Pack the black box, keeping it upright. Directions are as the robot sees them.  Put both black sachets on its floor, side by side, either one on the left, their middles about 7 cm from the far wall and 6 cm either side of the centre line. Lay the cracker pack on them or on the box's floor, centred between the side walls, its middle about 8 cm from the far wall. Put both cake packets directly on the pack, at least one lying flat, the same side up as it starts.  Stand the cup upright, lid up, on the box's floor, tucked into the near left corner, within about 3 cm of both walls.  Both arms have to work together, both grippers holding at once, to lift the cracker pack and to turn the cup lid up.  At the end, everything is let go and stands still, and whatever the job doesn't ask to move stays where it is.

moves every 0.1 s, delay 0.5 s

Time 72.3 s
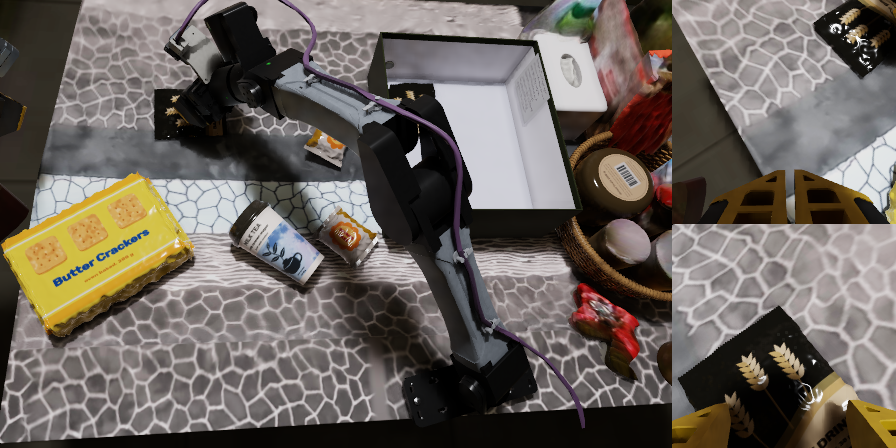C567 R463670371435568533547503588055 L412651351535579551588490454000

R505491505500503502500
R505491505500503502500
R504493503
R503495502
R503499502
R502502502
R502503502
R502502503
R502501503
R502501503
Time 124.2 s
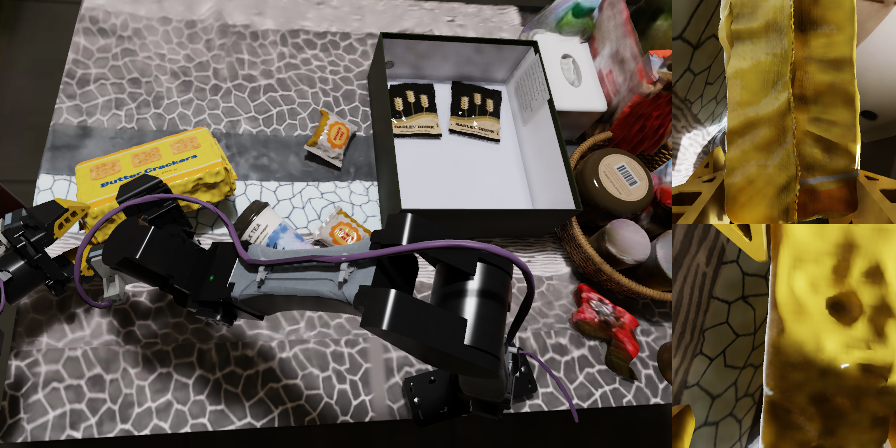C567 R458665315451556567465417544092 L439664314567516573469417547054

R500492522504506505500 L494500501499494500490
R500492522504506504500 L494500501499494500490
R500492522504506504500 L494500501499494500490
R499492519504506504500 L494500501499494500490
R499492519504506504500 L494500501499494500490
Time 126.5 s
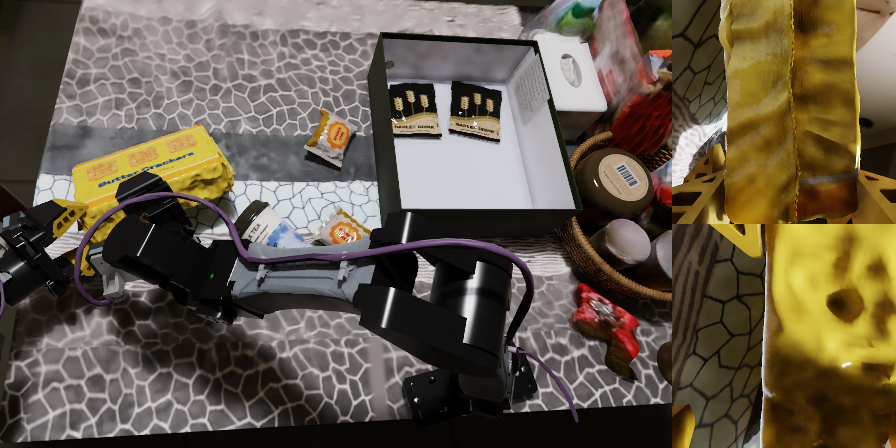C567 R458665316451555568466417543092 L438663313564517575467418547054

R498492511503504503500 L498501501
R498492510503504504500 L498501501
R499494510502504503500
R499494509502503503500
R499494509502503503500
R499494509502503503500
R499494509502503503500
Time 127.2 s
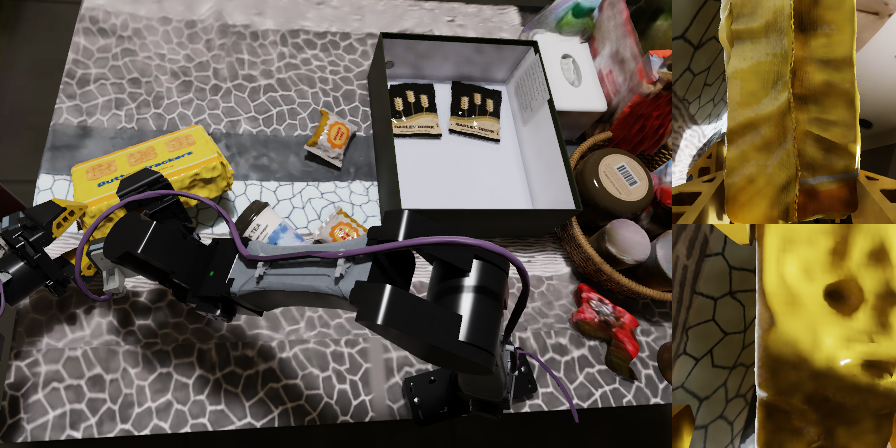C567 R457665317452554569467416543092 L438663313564517575466418547054

R499494509502503503500
R499494508502503503500
R498495506502503503500
R499497503
R499498501
R499498501
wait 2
R499499500500500501491
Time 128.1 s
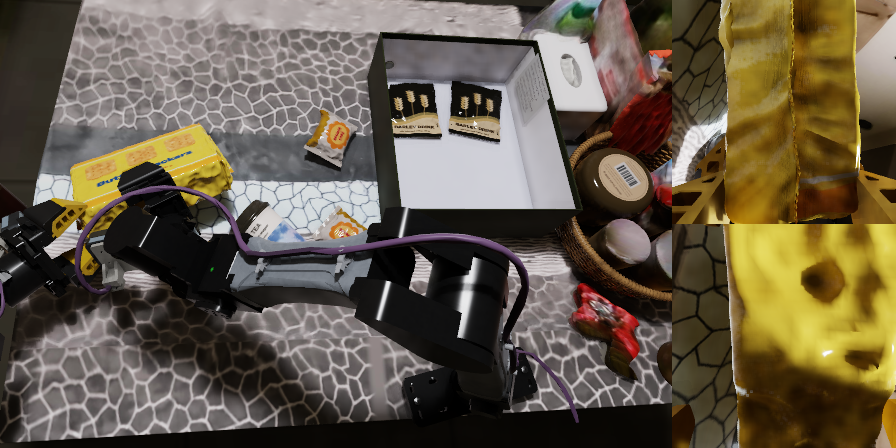C567 R457664319453552571469415542092 L438663314564517575466418547054

R499499500500500501491
R499499500500500501482
R499499500500500501482
R499499500500500500482
R500500500500500500482
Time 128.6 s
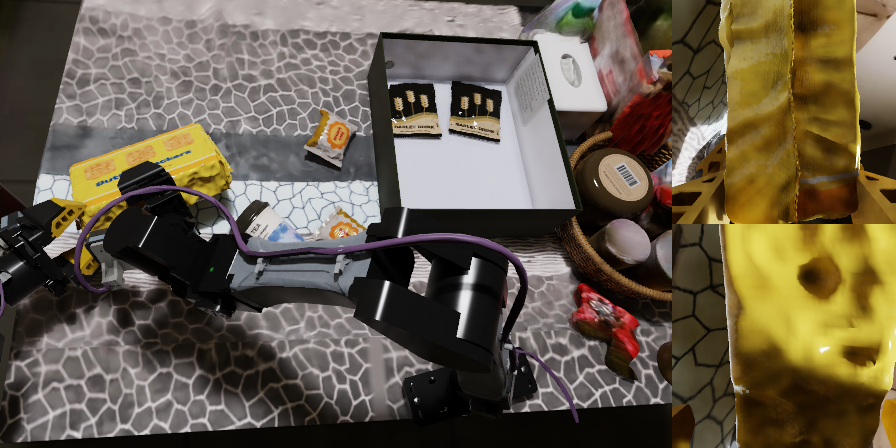C567 R457664319453552571470414542090 L438663314563517576466418546054

R501502499500500499482
R502504498499500499482
R502504498499500499482
R502503498499500499482
R502503498499500499491
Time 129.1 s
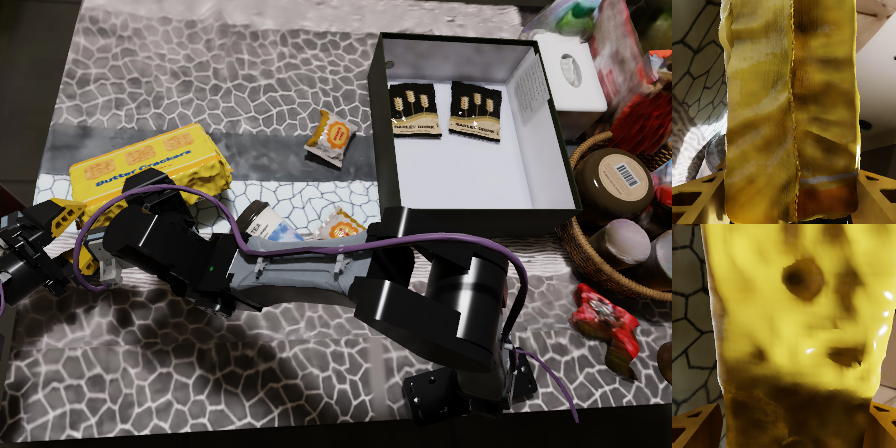C567 R457663320452550572472414541057 L438663314563517576466418546054

R502503498499500499491
R502503498500500499491
R502503498
R502503498
R502503498
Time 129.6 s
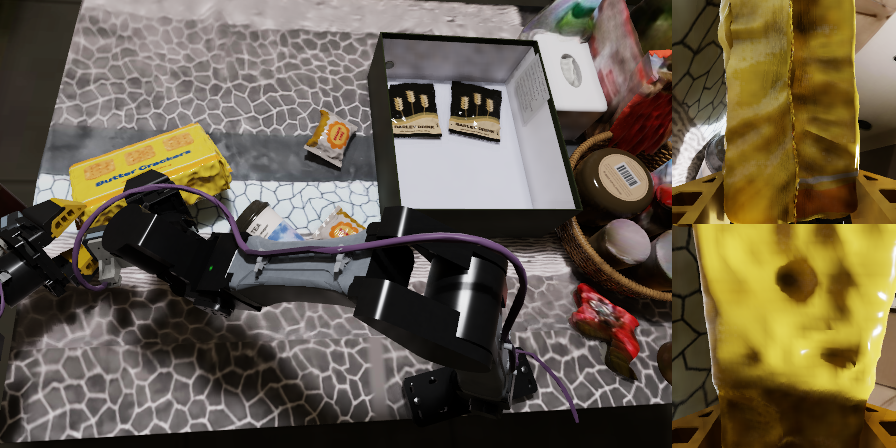C567 R457663320452550572472414542054 L438663314563517576466418546053

R501494498 L501495500
R500485498500500500490 L501490500
R501477499 L500480502501500501490
R501469500 L500471504
R503459500 L503462504
R506450500 L506454505503501500490
R511444502 L510448505504501500490
R516442503 L512445506504501499490
R521444504 L517446507504501499490
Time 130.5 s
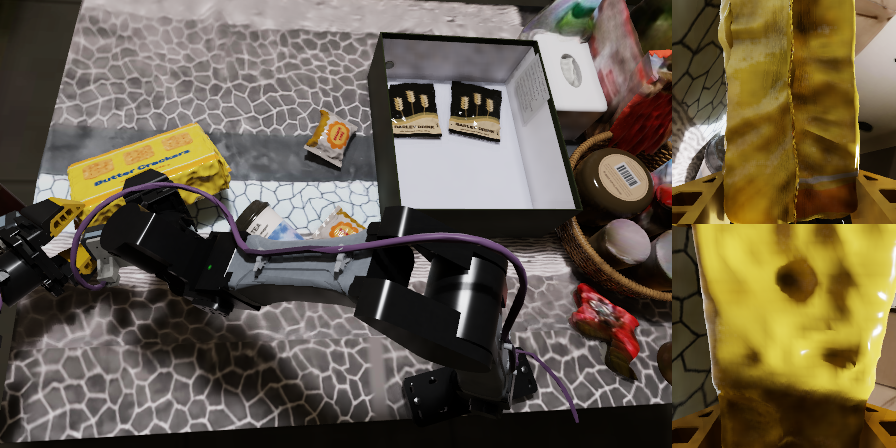C567 R456662320452551572472414542054 L437662314563518576466418547053

R524447505 L520448507504501499490
R527458504 L521455507504500499490
R528466504500498497490 L521460507504500499490
R526477502500498497490 L517467505504500499490
R524484500500498496490 L514472504504500500490
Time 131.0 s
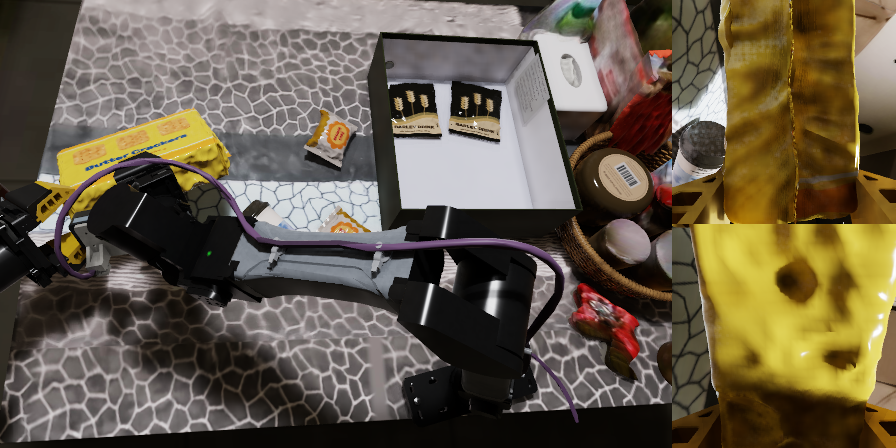C567 R458650320452551572473414543054 L439650314562519576467419548053

R518488499500498497490 L509476502504500500490
R515489498501498497490 L505477502505500500490
R513489498501498497490 L504478502505500500540
R513489498502498497490 L504477501506500500540
R512487498502498498490 L504476501507500500527
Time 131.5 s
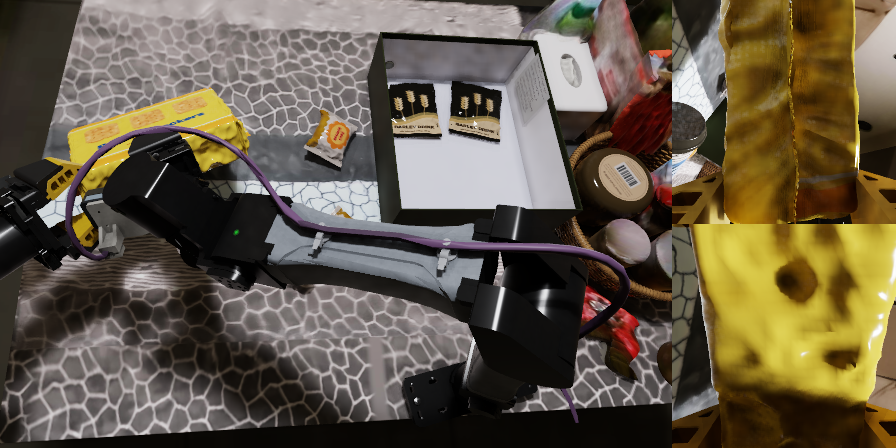C567 R464641323453552572473414544054 L445641316563519575467419549053

R508481499 L504474502508501500500
R506477500502499503490 L505473501508501499500
R505476500502499504490 L506473501508501499500
R505476500502499504490 L506473501508502499500
R505476500502499505490 L506473501508502500500
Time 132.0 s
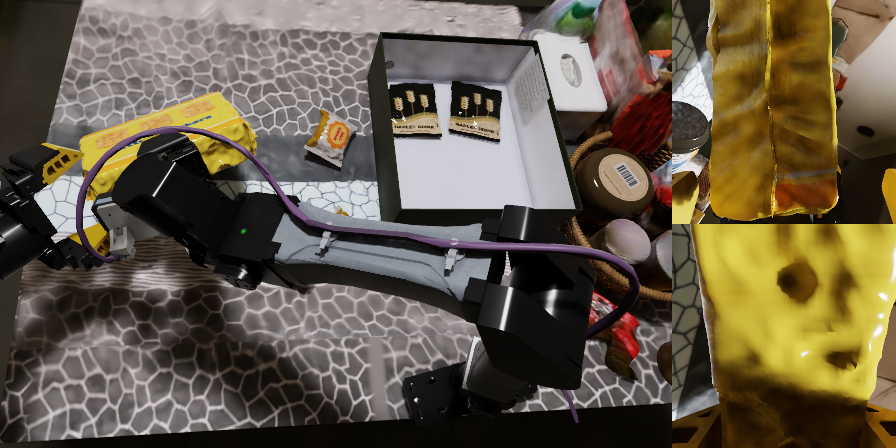C567 R467643322456555571467417544054 L446642316562522576467420551092

R504476500502499505490 L506473501508502500500
R511475502502500504490 L502475496507501499500
R518474505501501504490 L498477491507501499500
R532471510501503504490 L494478483507502499500
R541469514501504503490 L490483476505502499500
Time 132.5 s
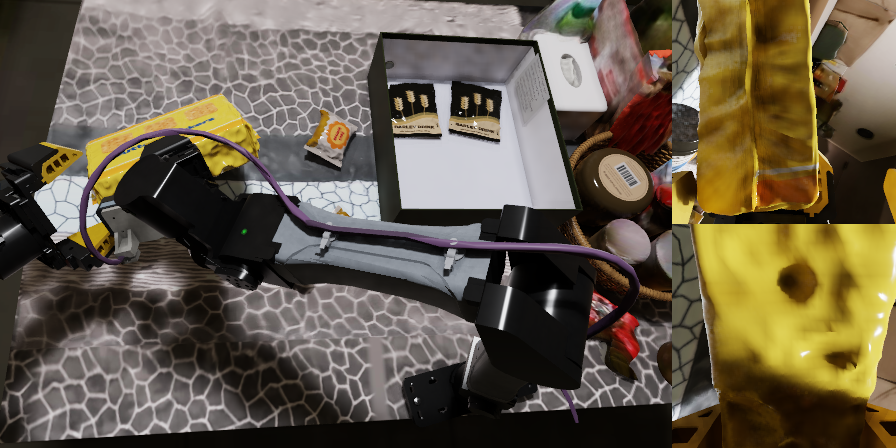C567 R468644322456556570466417544054 L446642316561522576466421551093

R540470512500504503490 L493488473503504499500
R539470511500503503490 L496487473504505499500
R538474509499502503490 L499486474504506500500
R538477508499501502490 L499486475505507500500
R529479504 L503486480505507500500
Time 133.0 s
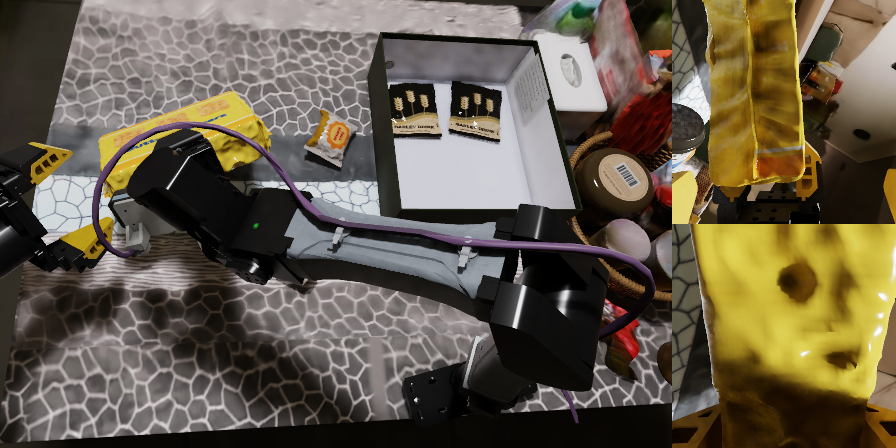C567 R475642326460556572467417546054 L442640314559521578464420549093

R523479502500499502490 L506489484505507500500
R519480500500499503490 L508490487504507501500
R519481500 L507489489505506501500
R519480500500499503490 L507488490505505501500
R516480499500499503490 L507487491506505501500
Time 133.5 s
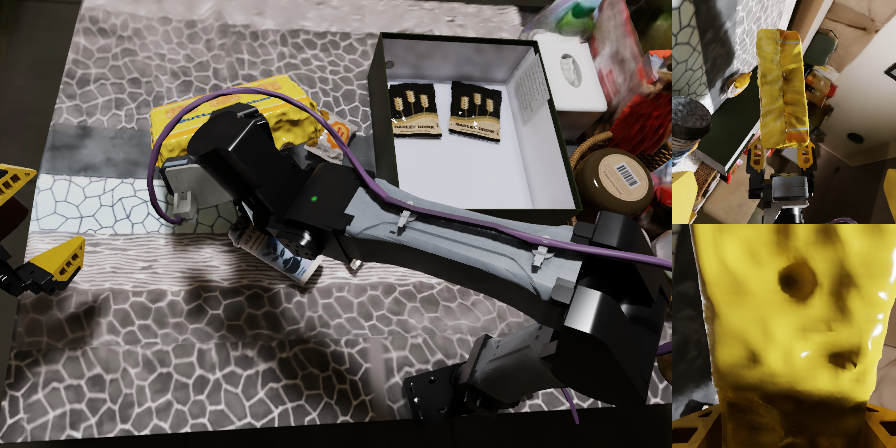C567 R488637332466557575471418549054 L436638307558521579463421549093

R513481498501498503490 L507487492506505501500
R511482498501498503490 L507487492506505501500
R511481498501498504490 L507488492506505501500
R511481498501498504490 L507487492506505501500
R510482497501498504490 L507487492506505501500
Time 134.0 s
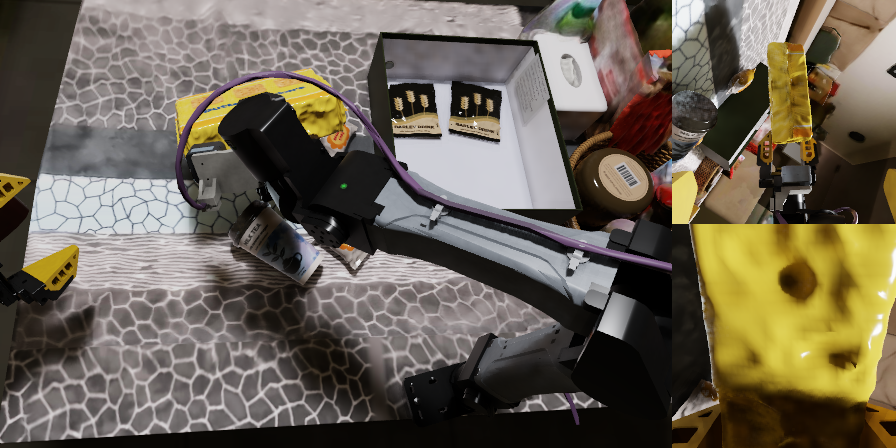C567 R495636334469558575472419551054 L436639305559522577463422550093

R508483496501498504490 L508488492506505501500
R505484495501497503490 L508488493506505501500
R504485495501497503490 L508488493506505501500
R503484495501497504490 L508488494506505501500
R503484495502497504490 L508488494506505501500
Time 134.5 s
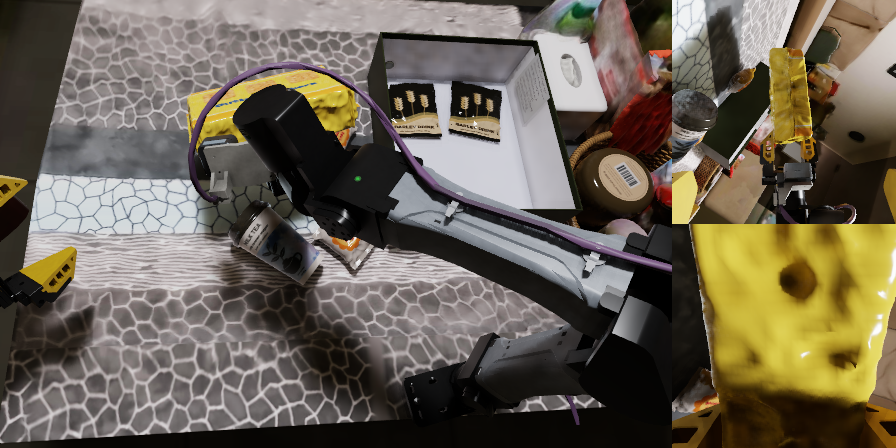C567 R499634336470559575472419552054 L435638304560522577463422551093

R503483495502498504490 L508488494506505502500
R503483495502498504490 L508488494506505502500
R503483495502498505490 L508488494506505501500
R502483495502498505490 L508487494507505501500
R503483495502498505490 L507486495507505501500
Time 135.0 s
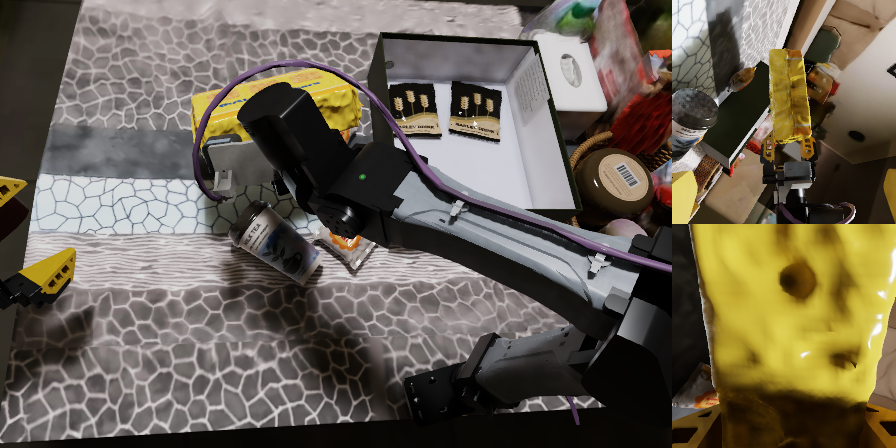C567 R499634335471560575472420553054 L435638304560522577463422551093

R502483495502498505490 L507486495507504501500
R502482495502498505490 L507487495507504501500
R502482496502498505490 L508487495507504501500
R502482495502498505490 L508486495507504501500
R516478501502500504490 L508483496508505504500
R529474506501501504490 L509480496510505506500
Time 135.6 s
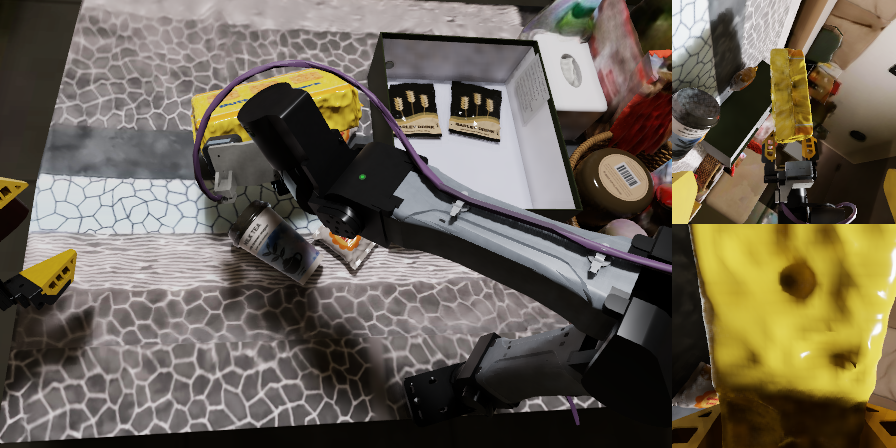C567 R500635335471560574471420553054 L435639304560522577463422551093

R539471510501503504490 L509478497511505508500
R542469511501503504490 L510475497513506512500
R539470508501502504490 L510474498514506515500
R536472507500500503490 L511472499515506518500
R535471507501500503490 L511474498515507519500
R535467508502500504490 L511477497514507520500
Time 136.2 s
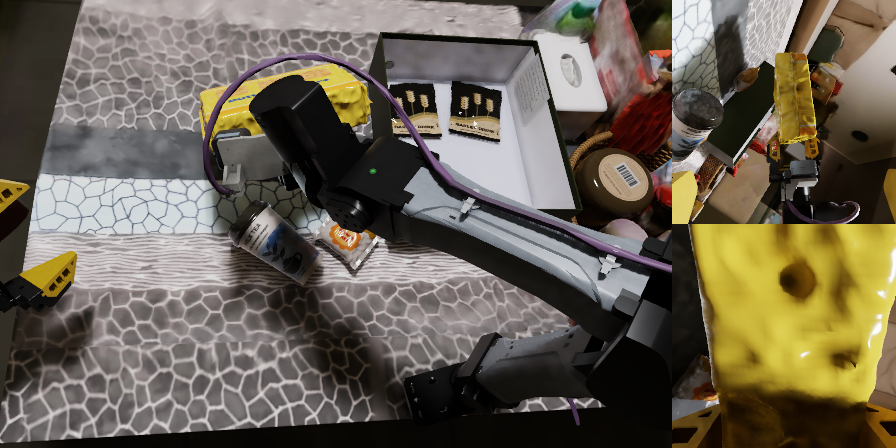C567 R504633338473560575473420554054 L435639303560523577464422551093

R533462509503499505490 L510480496513507521500
R533460510504499506490 L511481495513507521500
R533459511505499506490 L510481495513507522500
R531461509506499506490 L509482495513508521500
R531465509505499505490 L509481496513508521500
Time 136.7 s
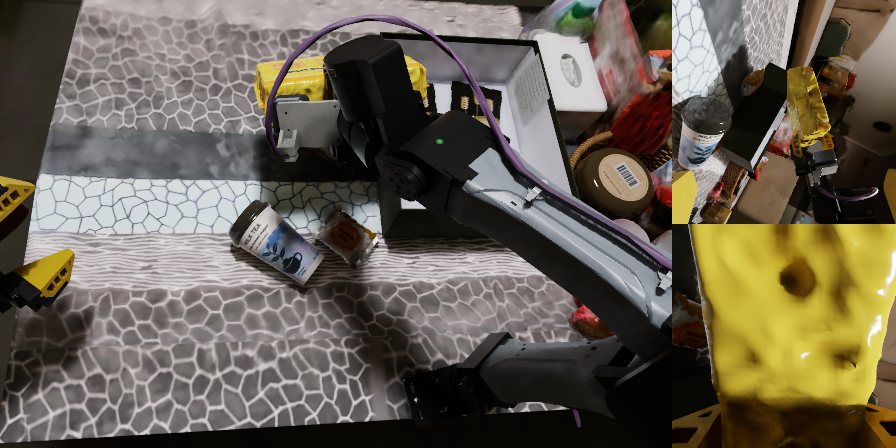C567 R521628345480562576479421558054 L437636303560526576479414546093

R532468510505499505490 L509482496513509521500
R530469510505498505490 L510481495513509520500
R529472513506498504490 L509480495513509520500
R527475515506497504490 L509479495513509520500
R526478518506497504490 L509479496513509520500
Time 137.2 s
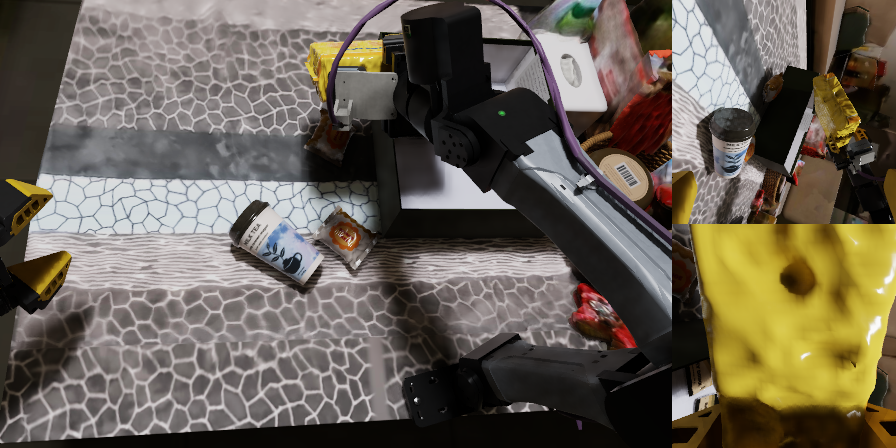C567 R540624352488563577485422561054 L438636302558535573504409541093

R526482521506498504490 L509479496513510520500
R525486523507498504490 L508480496513510520500
R525487524508497504490 L508480496513510520500
R513481520510496504490 L507480496512508515500
R513483519510496504490 L508480496512509515500
